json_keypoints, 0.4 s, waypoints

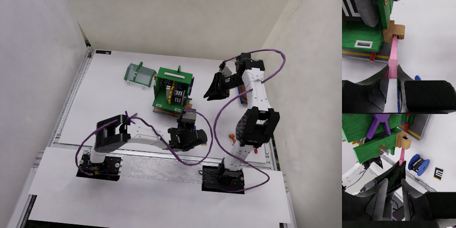R 321 -188 224, 7 70 -71, 0 -71 -71, 27. L 244 -101 114, 96 -4 -27, -4 -100 0, 15. Camera -161 -50 922, 47 3 -88, 10 -99 2
{"right": {"points": [311.7, -273.0, 308.9, 320.6, -171.9, 240.8, 320.4, -205.0, 207.8]}, "left": {"points": [128.0, -95.9, 146.6, 242.8, -118.3, 114.5, 244.2, -83.6, 114.3]}}

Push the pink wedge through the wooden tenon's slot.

{"right": {"points": [312.2, -272.4, 308.9, 320.9, -171.3, 240.6, 320.8, -204.8, 207.3]}, "left": {"points": [132.3, -96.3, 147.0, 247.1, -112.0, 114.2, 248.0, -92.0, 113.9]}}
